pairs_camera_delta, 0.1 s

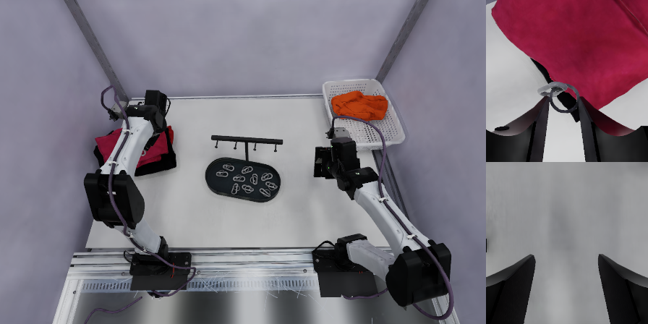R 288 18 930, 1 -27 96, 100 -3 -2, 60. L -348 -68 935, -65 12 75, 37 -82 44, 28. Camera 955, -2 -52 -86

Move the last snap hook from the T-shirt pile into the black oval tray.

R: position x=+0 y=+0 z=+0 grip=+1 | L: position x=+73 y=+33 z=+3 rotation rx=+0.2 ry=+6.7 rz=+1.1 grip=-28
